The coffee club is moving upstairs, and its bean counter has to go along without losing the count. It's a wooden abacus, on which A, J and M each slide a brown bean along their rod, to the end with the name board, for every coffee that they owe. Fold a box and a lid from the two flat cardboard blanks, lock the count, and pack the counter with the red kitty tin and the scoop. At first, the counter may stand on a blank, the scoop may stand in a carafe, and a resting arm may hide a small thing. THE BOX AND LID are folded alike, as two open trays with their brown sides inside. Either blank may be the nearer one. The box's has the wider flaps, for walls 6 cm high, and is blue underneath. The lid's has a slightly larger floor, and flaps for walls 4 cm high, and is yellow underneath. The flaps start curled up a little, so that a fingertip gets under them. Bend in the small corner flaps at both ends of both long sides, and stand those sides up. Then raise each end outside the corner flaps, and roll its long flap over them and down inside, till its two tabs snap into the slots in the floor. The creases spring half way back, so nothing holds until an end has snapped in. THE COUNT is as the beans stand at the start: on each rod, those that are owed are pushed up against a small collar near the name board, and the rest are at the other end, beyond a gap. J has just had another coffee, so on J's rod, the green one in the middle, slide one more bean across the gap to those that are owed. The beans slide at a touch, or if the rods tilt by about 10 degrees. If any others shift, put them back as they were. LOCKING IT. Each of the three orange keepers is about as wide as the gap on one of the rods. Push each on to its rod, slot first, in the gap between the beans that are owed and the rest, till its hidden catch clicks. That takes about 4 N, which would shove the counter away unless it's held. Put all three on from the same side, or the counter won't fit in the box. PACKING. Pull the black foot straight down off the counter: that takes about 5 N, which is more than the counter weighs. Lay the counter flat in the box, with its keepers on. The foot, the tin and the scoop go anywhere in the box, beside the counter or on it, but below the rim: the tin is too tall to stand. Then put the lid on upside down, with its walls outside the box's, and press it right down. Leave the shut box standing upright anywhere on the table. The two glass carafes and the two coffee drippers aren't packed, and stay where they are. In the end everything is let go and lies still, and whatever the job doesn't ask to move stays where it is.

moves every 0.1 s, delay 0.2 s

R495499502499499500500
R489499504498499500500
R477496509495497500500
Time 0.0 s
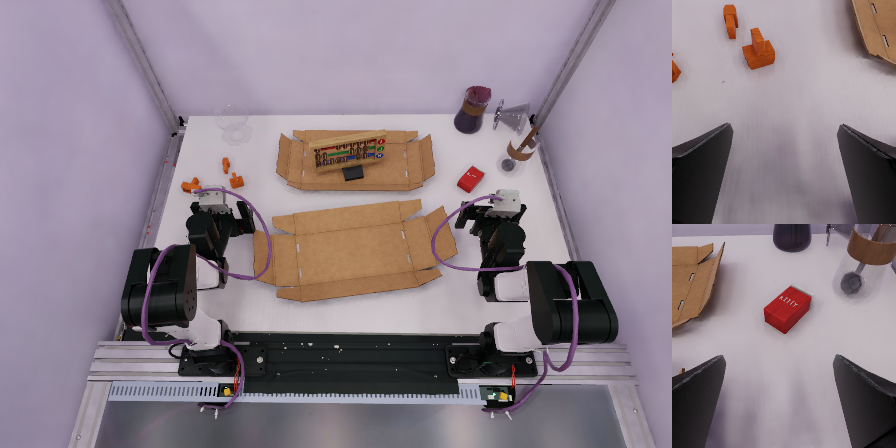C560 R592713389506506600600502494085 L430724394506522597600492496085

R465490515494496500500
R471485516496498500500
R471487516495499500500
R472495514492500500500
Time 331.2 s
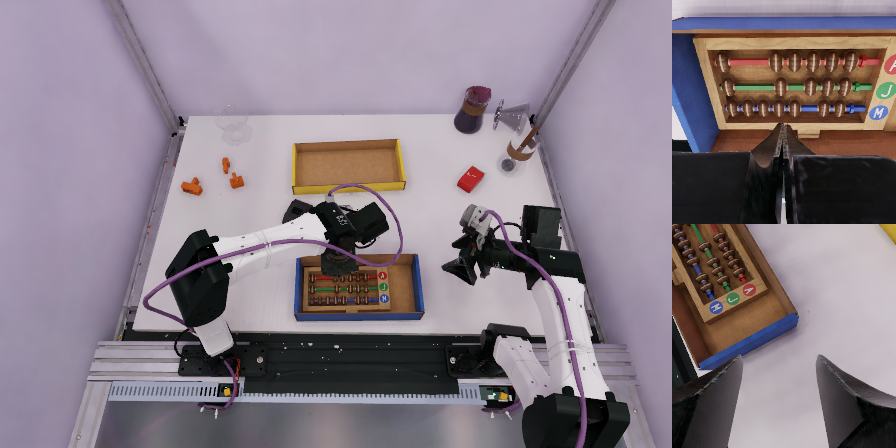C560 R559700347422548540548504588058 L498720343497596529600502502000

hold
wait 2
L497507499
L495514499
L494521498
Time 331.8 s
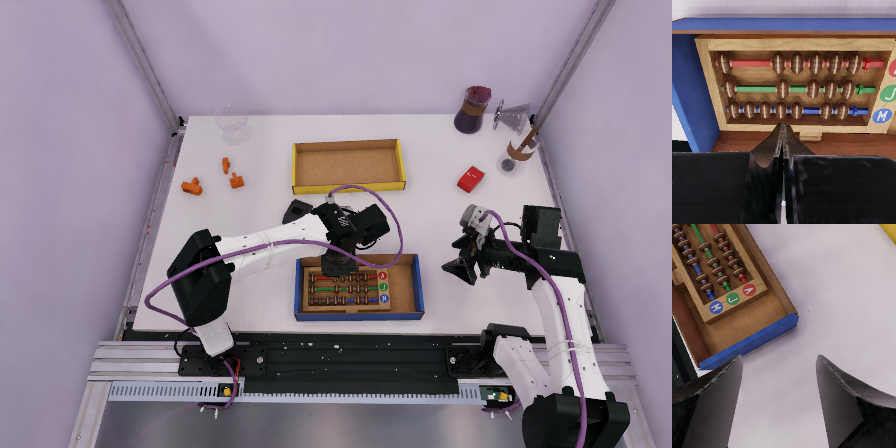C560 R559700347422548540548504588058 L498720343496596529600503502000

L496521500501501498500
L500519503502501497500
L503517505502501496500
L505508506502501495500
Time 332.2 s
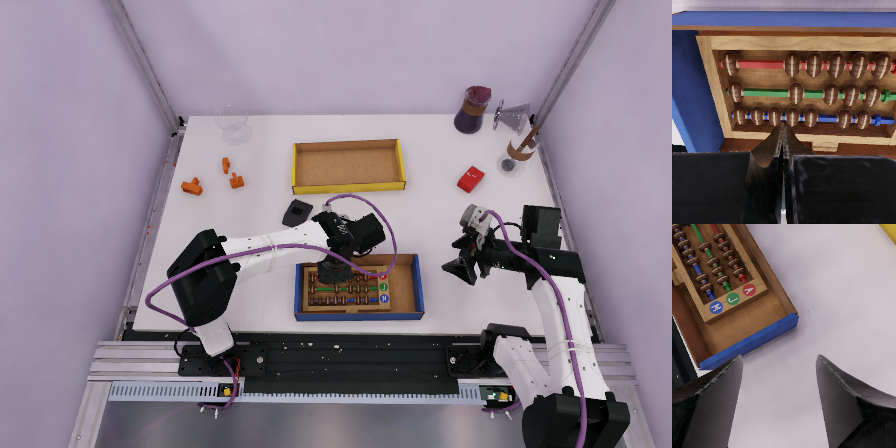C560 R559700347422548540548504588058 L494729341493596527600507502000

L506508506502501496500
L505509505502501497500
L504510504501501498500
L502508503
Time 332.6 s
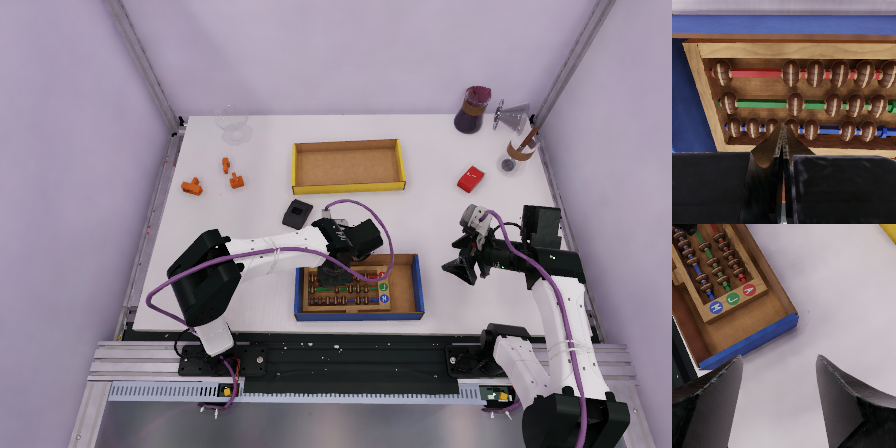C560 R559700347422548540548504588058 L495732341495596528600504502000

L502508503
L502508503
L502509503
L501510503
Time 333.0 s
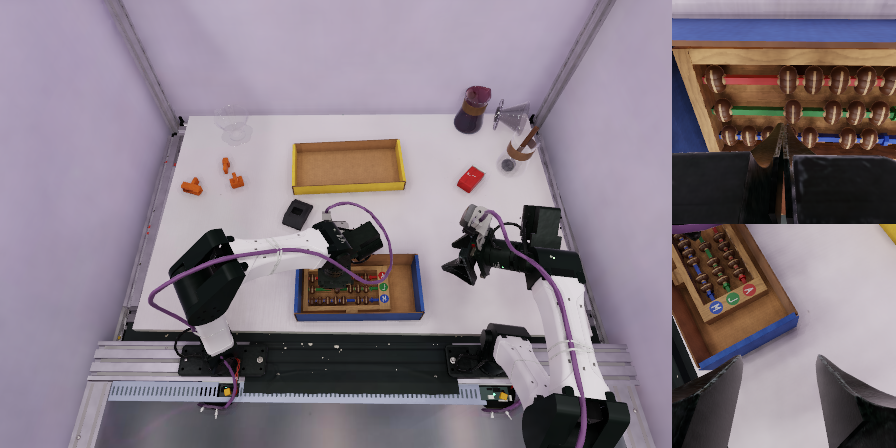C560 R559700347422548540548504588058 L495734341496596529600504502000

L501508503
L501505503
L502502503
L501501503
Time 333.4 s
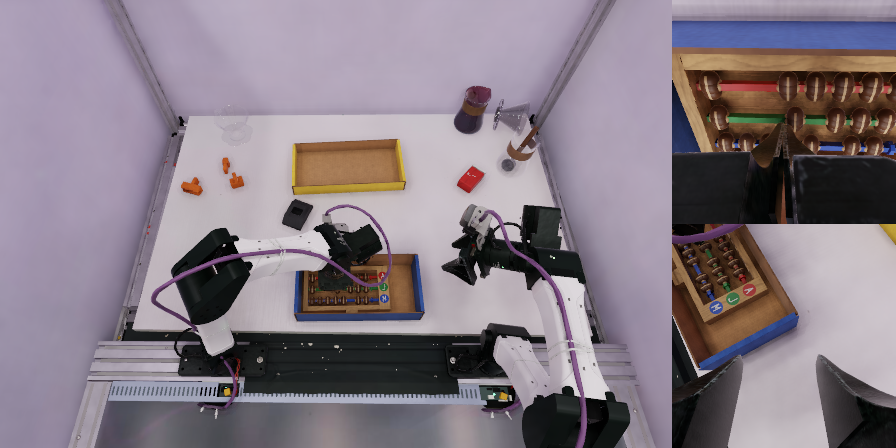C560 R559700347422548540548504588058 L495737341495596529600504502000

L501501503
L501501503
L501501503
L501501502
L501501503
L501501502
L501501503
L501501502
L501501503
L501501503
L501501502
L501501502
L501501503
L501501502
L501501502
L501501502
L501501503
L501501503
L501501502
L501501502
L501501502
L501501502
L505500504
L510500505
L512500505
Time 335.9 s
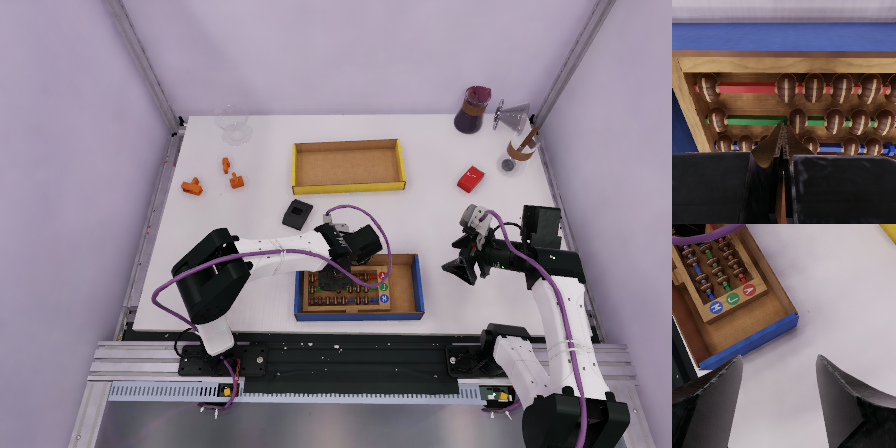C560 R559700347422548540548504588058 L496737341496596529600504501000

L513500505
L515500505
L516500505502500497500
L516500506502500496500
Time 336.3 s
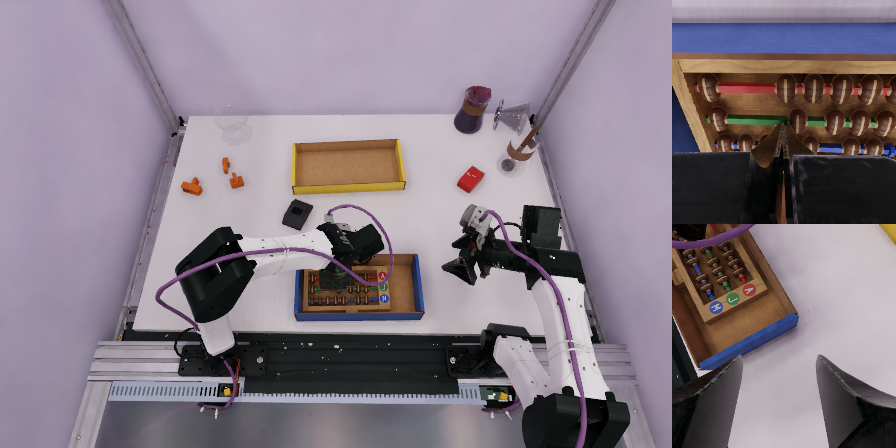C560 R559700347422548540548504588058 L496737341494596527600506501000

L515500506502500496500
L514490506502500495500
L512481506502500495500
L511472506502500495500
L508464504502500496500
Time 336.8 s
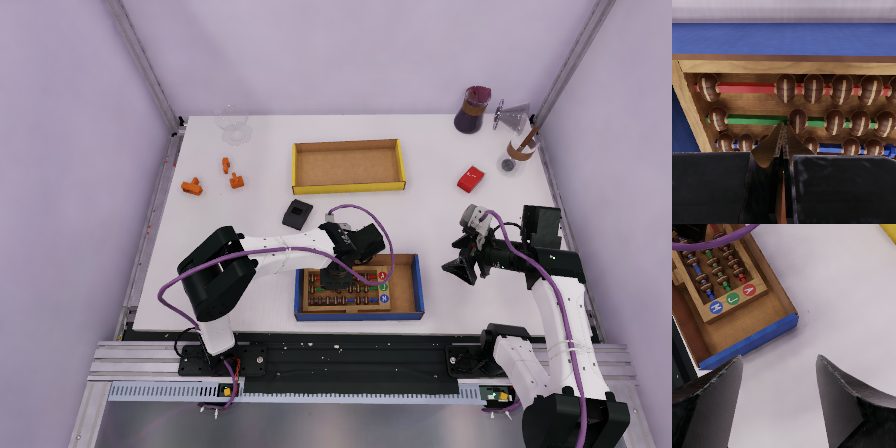C560 R559700347422548540548504588058 L496737341493596527600507501000

L502450502501500498514
L496438500500500499505
L484443510501498499511
L472455519501497499500
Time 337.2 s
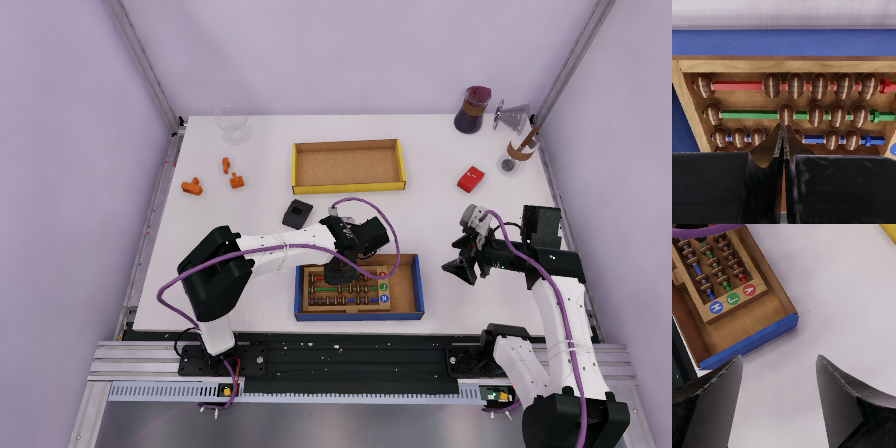C560 R559700347422548540548504588058 L499729344496596529600504501009

L462471524500496501507
L460480528499496501512
L464482528500498500511
L466481528501498499508
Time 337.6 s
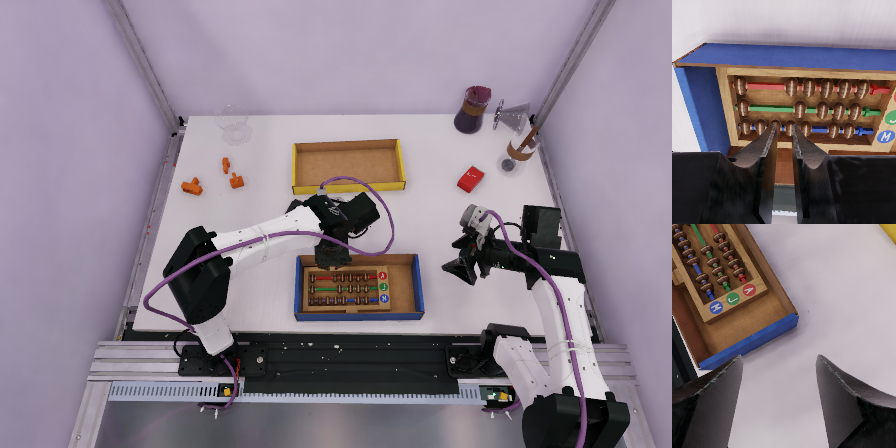C560 R559700347422548540548504588058 L491721352494595530600504507014

L478482518
L480482518501500497511
L480482521501500497511
L474482529501499496509
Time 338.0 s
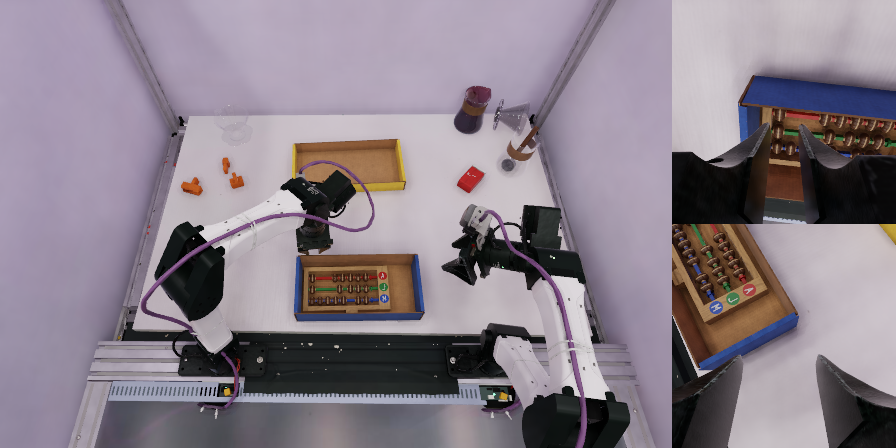C560 R559700347422548540548504588058 L482720359491595529599506511025

L470481535502497496506
L473483536503498496505
L476485535503499496500
L477489536502500496500
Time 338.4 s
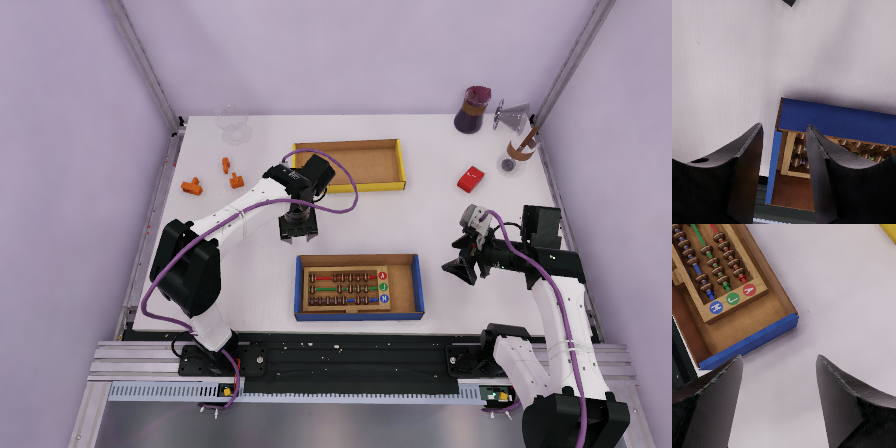C560 R559700347422548540548504588058 L471718369489595529598507516038

L476493537502500496500
L476494538502499496500
L476494538502499496500
L477492540503499496500
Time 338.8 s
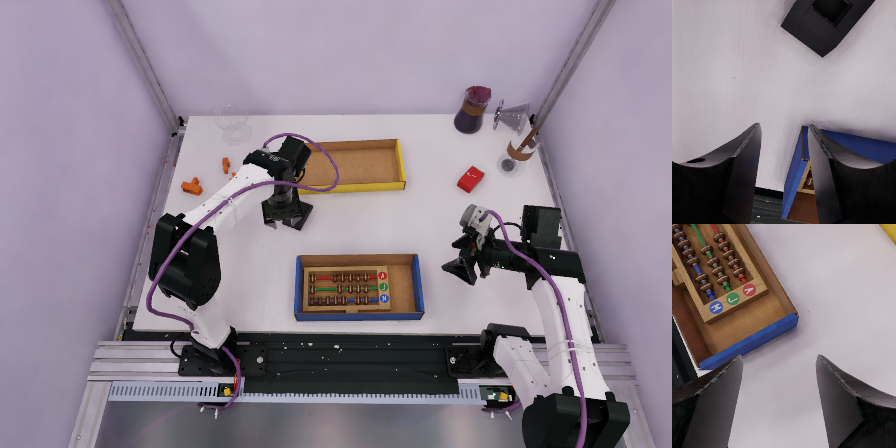C560 R559700347422548540548504588058 L461718379487595529598507521038

L476492540503499496500
L486492529503500496500
L485492528503500496500
L484492530503500496500
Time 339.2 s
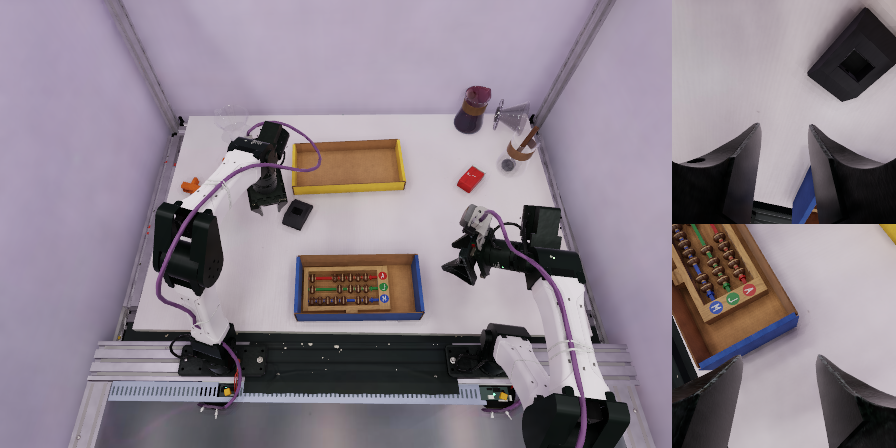C560 R559700347422548540548504588058 L452719389486595528597507525038

L478492537504499496500
L482492529503499496500
L482493528503499497500
L483492529503499496500
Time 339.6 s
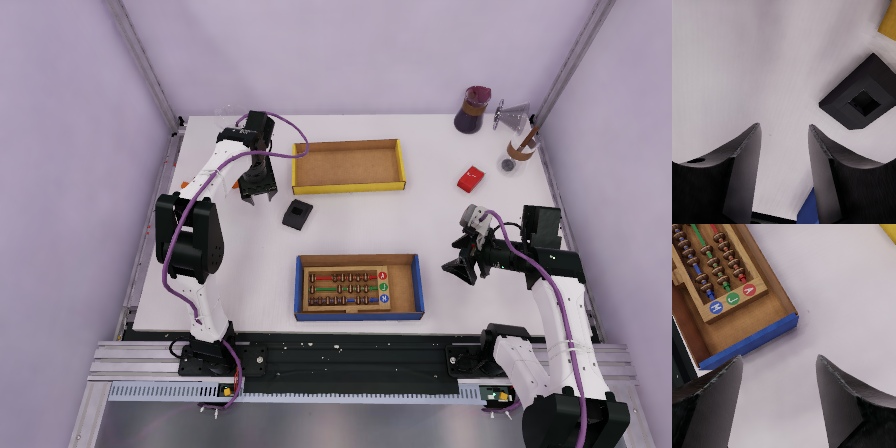C560 R559700347422548540548504588058 L444720398486595529596506528038

L478492536504499496500
L472497537503497497500
L471500535502497497500
L475500532501498497500
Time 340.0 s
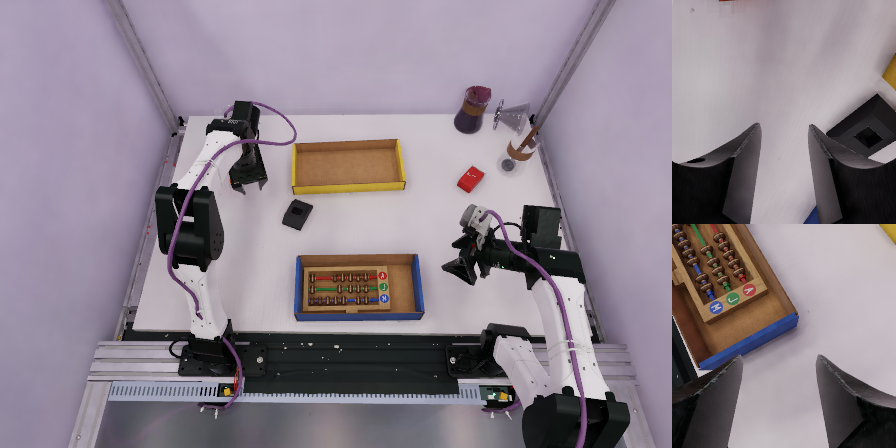C560 R559700347422548540548504588058 L437721407485594531595505532038

L485497522501500497500
L488497517501500497500
L491496513501500497500
L491496515501500497500
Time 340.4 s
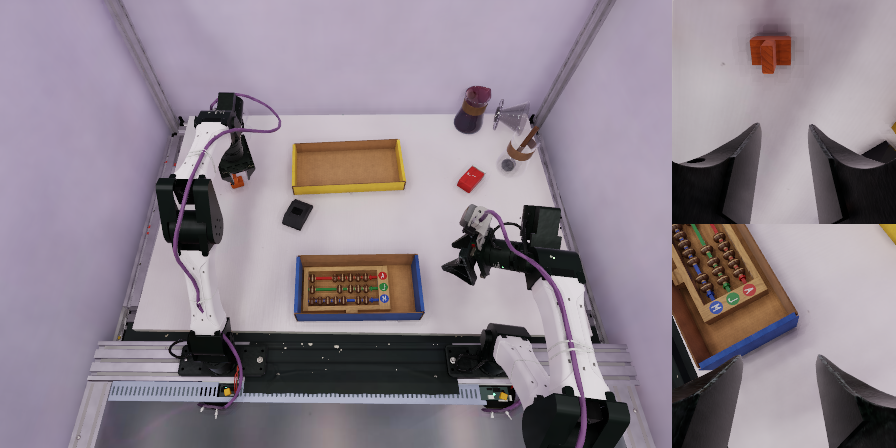C560 R559700347422548540548504588058 L429724415484594530594505535038

L491497515501500497500
L492497511501500497500
L494495508501500497500
L496494507501500496500
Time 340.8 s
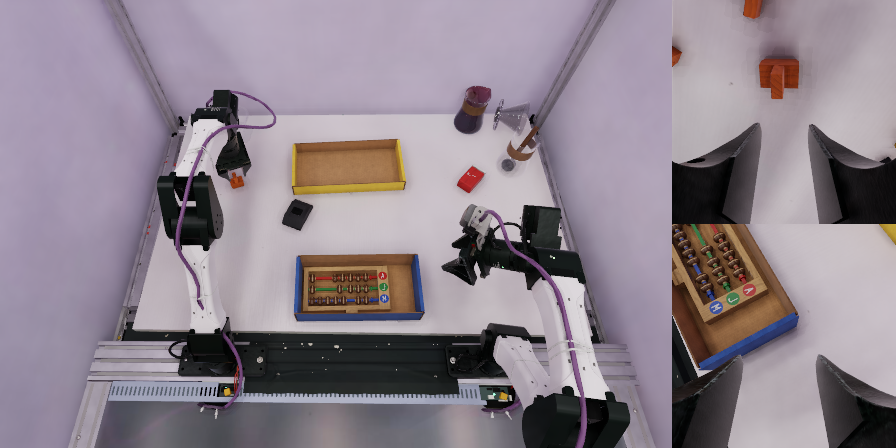C560 R559700347422548540548504588058 L426726420483594530593505536038

L497492509502500496500
L496493509502500496500
L496494508501500497500
L498493505501500497500
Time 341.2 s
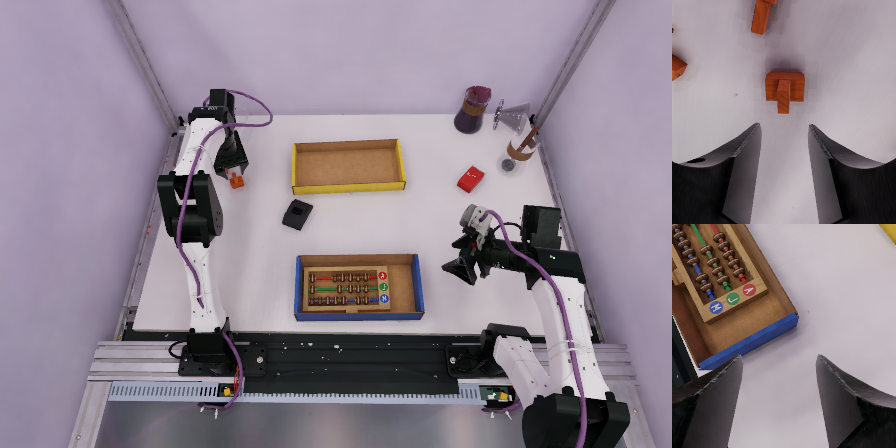C560 R559700347422548540548504588058 L424727422483594531593505537038

L500492504501501497500
L502492501501501497500
L502491501501501497500
L502491501501501497500
